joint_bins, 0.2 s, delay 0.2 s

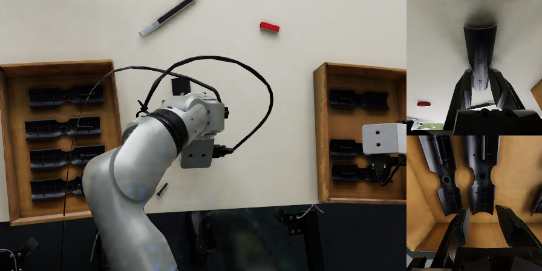R joints -92 -77 121 13 27 8 50, 249 -301 22, -2 -1 -100, 100 -3 -2, 40. L joints -97 40 -109 14 20 -24 -44, 314 71 13, 19 0 -98, -2 100 0, 24. Camera 161 223 847, 13 -21 -97, -2 -98 21

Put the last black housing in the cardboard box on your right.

119 110 117 127 146 94 145 120 128 168 140 98 116 135 146 41
